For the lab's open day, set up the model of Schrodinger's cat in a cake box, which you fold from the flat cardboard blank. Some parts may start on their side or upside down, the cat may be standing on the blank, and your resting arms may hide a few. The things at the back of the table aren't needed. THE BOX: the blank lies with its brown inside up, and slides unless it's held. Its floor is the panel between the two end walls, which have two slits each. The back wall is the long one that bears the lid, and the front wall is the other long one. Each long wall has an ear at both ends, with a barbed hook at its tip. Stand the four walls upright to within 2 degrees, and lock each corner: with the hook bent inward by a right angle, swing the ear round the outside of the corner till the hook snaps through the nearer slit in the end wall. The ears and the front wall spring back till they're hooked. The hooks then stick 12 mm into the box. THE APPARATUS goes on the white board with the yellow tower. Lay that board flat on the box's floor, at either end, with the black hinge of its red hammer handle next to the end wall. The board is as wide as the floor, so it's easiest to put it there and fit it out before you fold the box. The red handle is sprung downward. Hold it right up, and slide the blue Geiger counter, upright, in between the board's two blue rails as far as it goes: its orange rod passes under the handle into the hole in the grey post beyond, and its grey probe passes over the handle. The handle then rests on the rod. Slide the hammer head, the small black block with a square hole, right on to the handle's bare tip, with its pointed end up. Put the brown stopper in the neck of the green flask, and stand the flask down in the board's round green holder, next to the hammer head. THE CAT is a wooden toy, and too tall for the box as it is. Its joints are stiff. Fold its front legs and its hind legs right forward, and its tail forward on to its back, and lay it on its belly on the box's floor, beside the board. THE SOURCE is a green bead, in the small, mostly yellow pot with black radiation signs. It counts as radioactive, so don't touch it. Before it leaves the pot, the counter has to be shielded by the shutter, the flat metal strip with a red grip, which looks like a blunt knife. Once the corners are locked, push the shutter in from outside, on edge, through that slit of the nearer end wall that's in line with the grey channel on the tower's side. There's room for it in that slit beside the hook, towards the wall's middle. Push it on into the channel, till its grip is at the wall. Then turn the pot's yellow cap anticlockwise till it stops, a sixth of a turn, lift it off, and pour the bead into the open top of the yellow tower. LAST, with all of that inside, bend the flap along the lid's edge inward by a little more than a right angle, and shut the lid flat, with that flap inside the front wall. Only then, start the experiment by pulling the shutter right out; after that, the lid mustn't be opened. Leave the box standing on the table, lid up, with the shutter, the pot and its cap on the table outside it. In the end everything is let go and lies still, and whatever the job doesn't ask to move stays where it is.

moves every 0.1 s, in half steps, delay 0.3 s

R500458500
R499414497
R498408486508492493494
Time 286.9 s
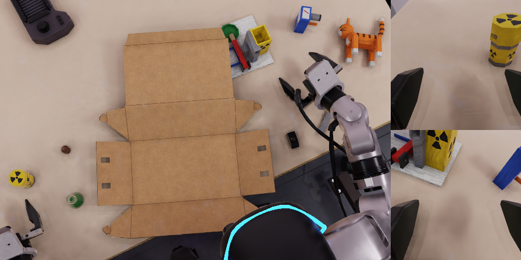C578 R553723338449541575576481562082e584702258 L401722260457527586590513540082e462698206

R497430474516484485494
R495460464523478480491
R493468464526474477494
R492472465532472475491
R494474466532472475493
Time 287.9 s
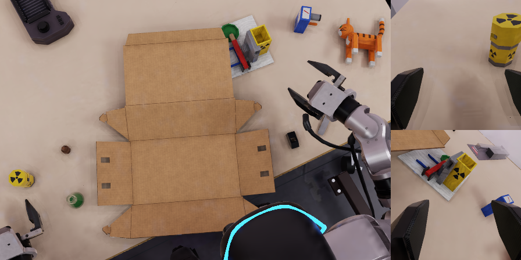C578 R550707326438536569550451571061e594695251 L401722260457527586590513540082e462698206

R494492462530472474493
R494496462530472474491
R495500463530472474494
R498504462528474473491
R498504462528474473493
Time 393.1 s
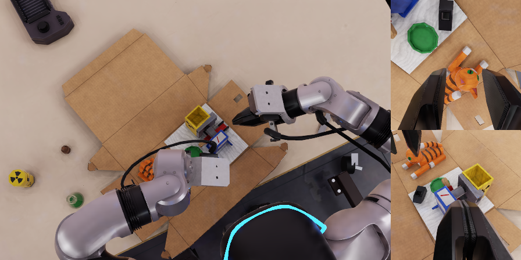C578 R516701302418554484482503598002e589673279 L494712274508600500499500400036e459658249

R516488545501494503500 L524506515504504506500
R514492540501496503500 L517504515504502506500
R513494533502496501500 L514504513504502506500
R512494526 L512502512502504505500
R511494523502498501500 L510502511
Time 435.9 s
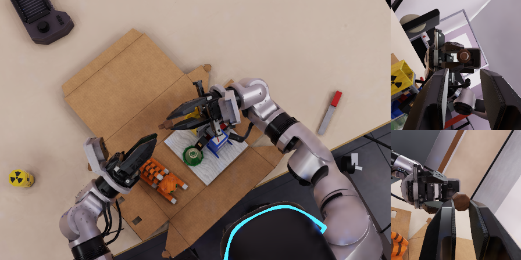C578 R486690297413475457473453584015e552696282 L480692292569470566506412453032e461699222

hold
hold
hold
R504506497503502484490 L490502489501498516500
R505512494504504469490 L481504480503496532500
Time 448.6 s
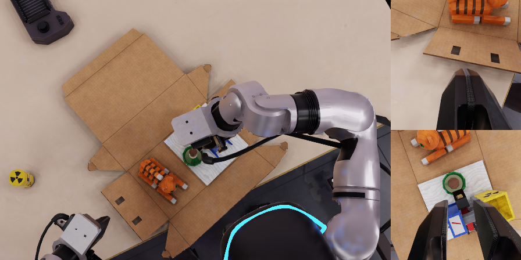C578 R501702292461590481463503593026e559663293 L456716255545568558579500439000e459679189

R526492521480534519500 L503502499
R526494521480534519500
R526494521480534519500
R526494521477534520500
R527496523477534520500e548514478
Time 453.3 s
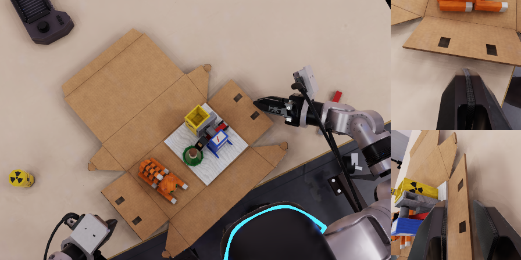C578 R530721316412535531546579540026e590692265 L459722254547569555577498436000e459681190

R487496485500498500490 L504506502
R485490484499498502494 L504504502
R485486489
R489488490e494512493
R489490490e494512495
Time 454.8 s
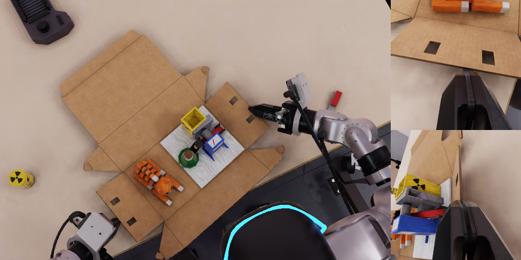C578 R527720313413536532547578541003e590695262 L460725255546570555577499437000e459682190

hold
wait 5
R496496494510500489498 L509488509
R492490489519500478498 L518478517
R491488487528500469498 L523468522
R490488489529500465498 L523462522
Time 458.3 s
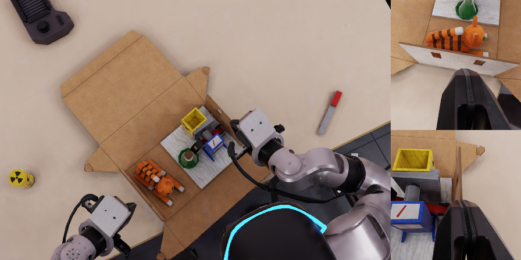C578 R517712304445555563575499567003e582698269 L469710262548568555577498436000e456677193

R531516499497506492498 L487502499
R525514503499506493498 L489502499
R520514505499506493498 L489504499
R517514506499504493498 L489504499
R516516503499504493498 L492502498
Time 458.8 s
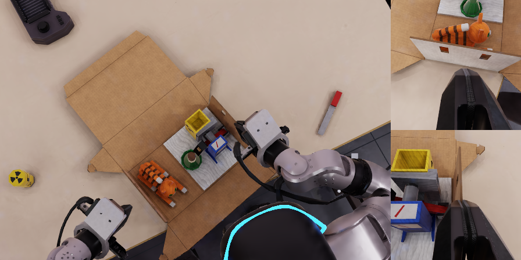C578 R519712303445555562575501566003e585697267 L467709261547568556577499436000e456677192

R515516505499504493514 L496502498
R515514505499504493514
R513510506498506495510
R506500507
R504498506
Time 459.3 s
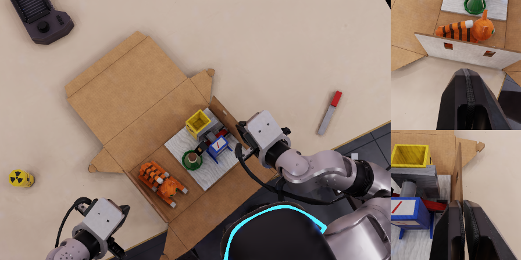C578 R520714302446557562575500566010e585697266 L466709261546569556578499437000e456677192

hold
hold
hold
hold
hold
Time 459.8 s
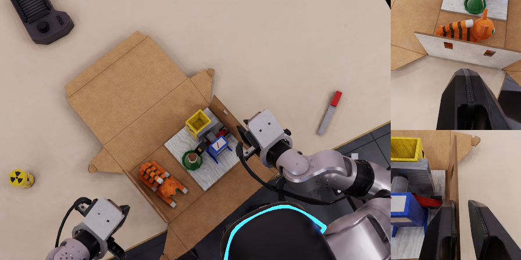C578 R522715303448558563576499565015e586697266 L466709261546569556578499437000e456677192

hold
R493502497496500509493 L511506510
R484504492489498519493 L520514518
R485504495492498518494 L531522523
R491500500498500510500 L534524522
R496498500500500504494 L525518512
R496498498 L514510502
L505504498
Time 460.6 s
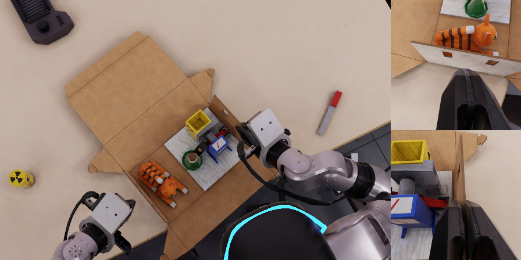C578 R520715303444557560576507565005e586697264 L469711264545569556578501437000e456678194

L504502500
hold
R494500495508500493497 L505500503
R490500493514500484497 L505498504
R489500490516500481497 L508498506
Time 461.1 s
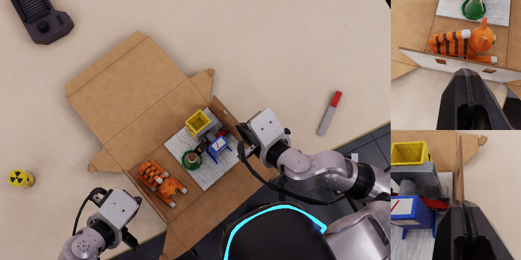C578 R520715302443556560576508565003e586698264 L471713265545570555578500437000e455679196

R492500489516500481498 L510500507
R493502490515500483498 L512500508
R492502489515498483498 L516500508
R492502489514498484498 L518500508
R490502489512498484498 L518502508
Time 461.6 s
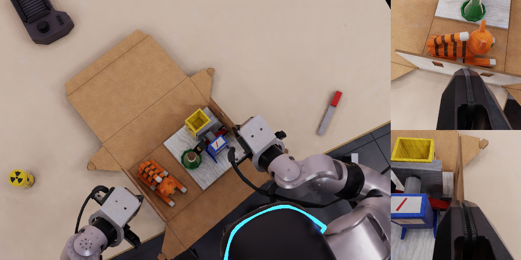C578 R518715301449556565576495564003e582700266 L472713266545570556578500437000e455679197

R492502489507496490498 L514500507
R493502492503496495498 L510500502
R497500496495496506498 L496494489
R501500498490496513498 L484490482
R502498501486496516498 L475486482
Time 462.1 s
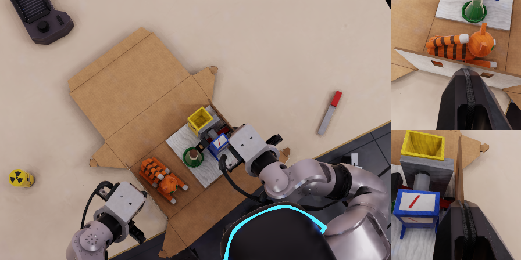C578 R517715301456555571576481562003e578701268 L474714268544570556578500438000e454680198

R501498498491496509498 L478486494
R499500497492496507498 L483488494
R499500497492496507498 L484490492
R501500498492496507498 L481492489
R501500498492496507498 L482492492
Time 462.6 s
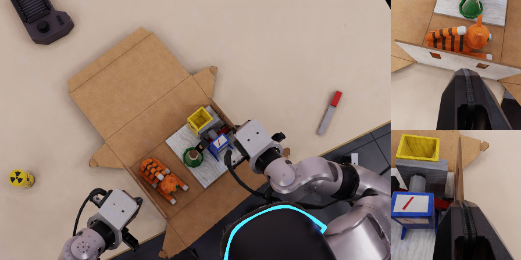C578 R518715302452556568577490563003e581700267 L472712264546569555578498437000e455679195

R501500498493496506498 L482492492
R501500498493496506498 L484492492
R499500497495496506498 L486494493
L490496498
Re506492505 L494498499
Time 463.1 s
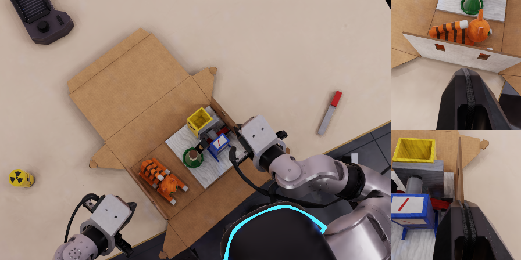C578 R519715302449556565577497564003e583699266 L469711262546569556578498437000e456678193

R497500496500498500514e506490507 L496498500
R499500497498498499514
R499502497498498499510
R503504499
hold
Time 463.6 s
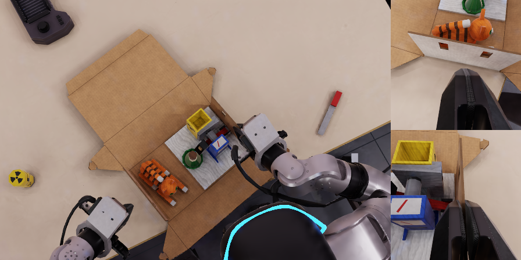C578 R518715302446555563576500565010e584698266 L468710261546569556578499437000e456677192

hold
hold
hold
hold
hold
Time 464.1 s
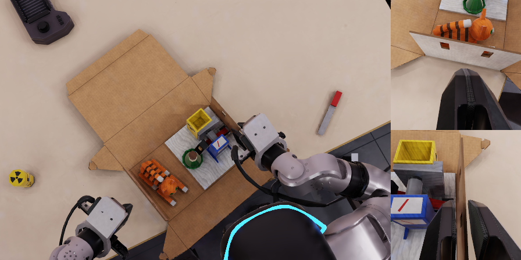C578 R519715302446556563576500565015e585697267 L467710261546569556578499437000e456677193

hold
R501470498 L489498508494490489514
R503442499 L477496516489482477508
R525438507504494502500 L475500517485478471508
R551456517503486504500 L478506514486480469500
R555466524504486506500 L482508509489484475500
R552456531508482511500 L482508509489484477507
R559454539512482512500 L484506510489484477507
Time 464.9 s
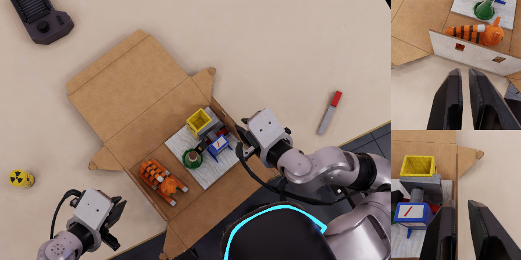C578 R522708302445557562575500567015e587693269 L463709265547567557583488445010e454677196

R570456544515484509500 L483506512489484475500
R571454546516484508500 L483508512489484475507
R573454547516484508500 L482510514489482475506
R574456545514484507500 L483510512491484476500
R576460544514484507500 L483510512491484476507
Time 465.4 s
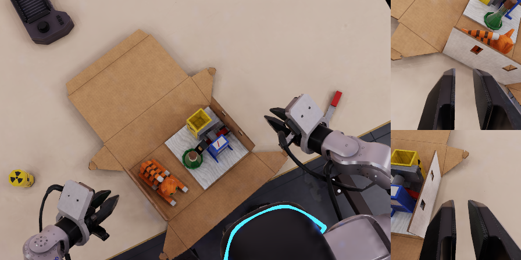C578 R535703307433552553564504577015e599683257 L458710267551563559585471457019e453678200

R577462543513484506500 L482510514491484476507
R576464540511486505500 L482510514489484475500
R553474529507492503500 L480514515489480473506
R528486515506498501500 L476518518487478467505
R510490507 L473520520487476465500
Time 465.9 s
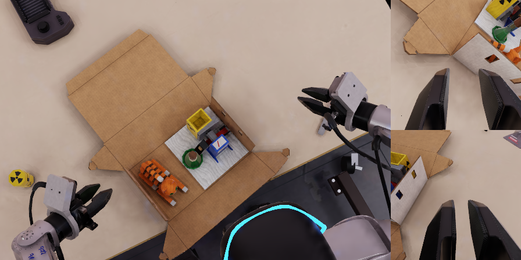C578 R550696314423545545552503586015e602679252 L453712271553559561584456470030e452680206

R506492505 L471524520485476466500
R506492505 L471528515483478470500
R506492505 L476526513486480474500
R505496504 L481524509488484479500
R503498504 L488520507491488482500
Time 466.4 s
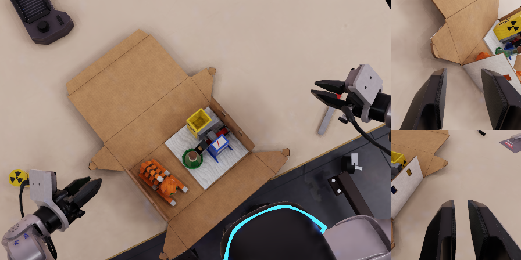C578 R554695316421543544549501587015e602678253 L447716276554551566575435488035e451682214

L489516508493492486500
L492514507494494489500
L492512507493494490500
L492512507493494490500
L492512507495494491500
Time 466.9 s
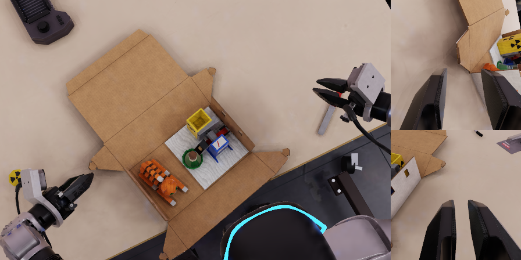C578 R555694317421543545550500587015e602678253 L443720278554548569566424501035e451683223

L496510503496498494500
L500506500
hold
L505500504
L506498505
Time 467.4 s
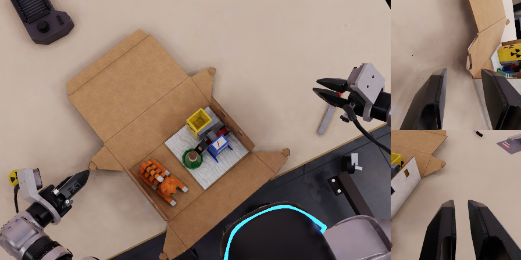C578 R555694317421543545550500587015e602678253 L441722279553546571560420507035e452682229

L506498505
L505498504
hold
hold
hold
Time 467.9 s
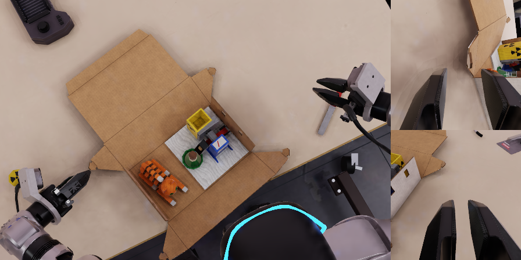C578 R555694317421542545550500587015e602678253 L441722279554546570560420506035e452682230

hold
L512502517500498500500
L525506532500496500500
L523502526
L523498526504498497492
L521498525503498499493
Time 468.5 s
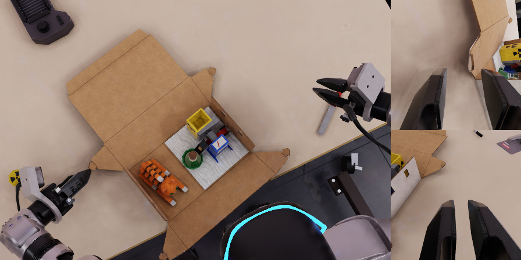C578 R555694317421542545550500587015e602678253 L442723280553548570561421508035e452682230

L519498520
L517496517503500499494
L516498514501500498494
L516498514
L509498509
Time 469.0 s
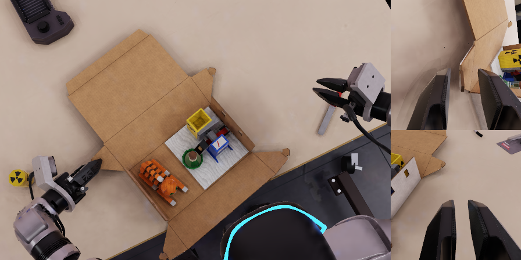C578 R555694317421542545550500587015e602678253 L447724285553547571560421508027e453685228

L509498509502498501494
L511498510502498501494
L514496513
L515494516
L509494509
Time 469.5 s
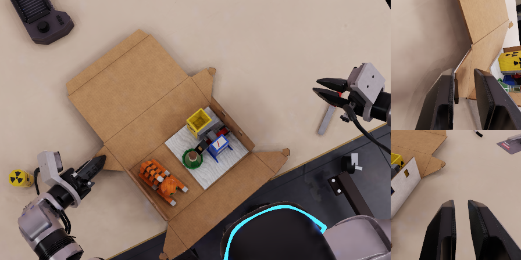C578 R555694317421542545550500587015e602678253 L449724287552548571561421508019e454686228

L505494504
L503494504
L501496503
L501496503501500498483
L501496503501500498483
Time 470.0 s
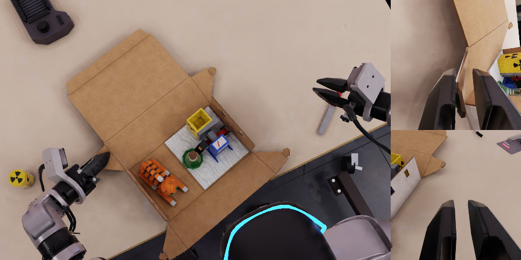C578 R555694317421542545550500587015e602678253 L451724289552548571561421508017e454687228

L502496501503500499495
hold
hold
hold
hold
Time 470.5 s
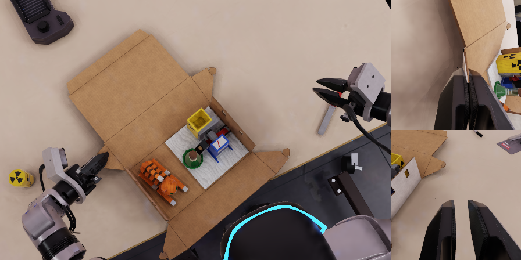C578 R555694317421542545550500587015e602678253 L452724289553547571560420508003e454688228

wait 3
L501492498514502507499
L504486495528504515499
L506482492536504521499
L508480493537504524499
L508480493537506524499
L509482491538506527499
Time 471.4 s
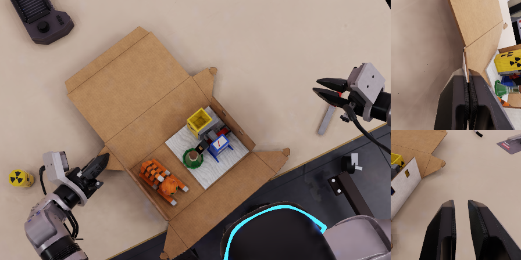C578 R555694317421542545550500587015e602678253 L452722288551541575564423498003e455690224

L509482491538506527499
L509482491540506528499
L510484489538508527499
L510486487537508529499
L510488487537508529499
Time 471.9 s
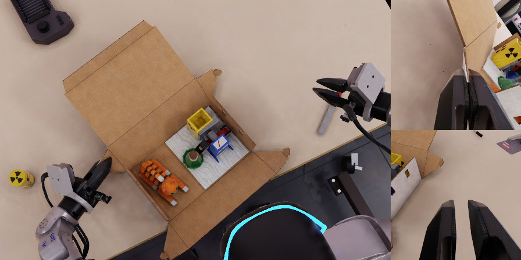C578 R555694317421542545550500587015e602678253 L454719286549527583575439476003e458695214

L511488485539508529499
L510490483537510530499
L510492483537510530499
L510494483533508529499
L510498483531508528499
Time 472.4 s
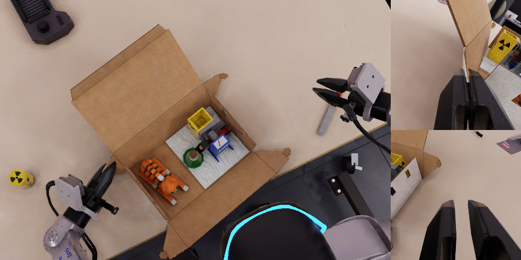C578 R555694317421542545550500587015e602678253 L457716283550512586583464457003e462699210

L507500486525506523499
L507502486523506522499
L509502486524506524499
L508500488521506521499
L503502493511504514499
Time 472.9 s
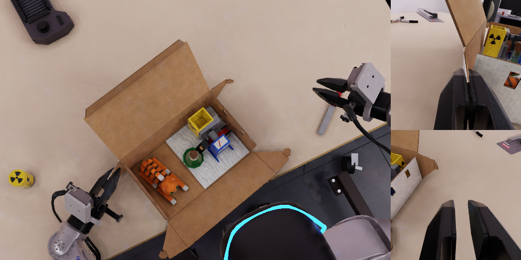C578 R555694317421542545550500587015e602678253 L460715280554501584584491447003e465702210

L500502496504502506499
L502504496
L501504498
L501504498
L501504498
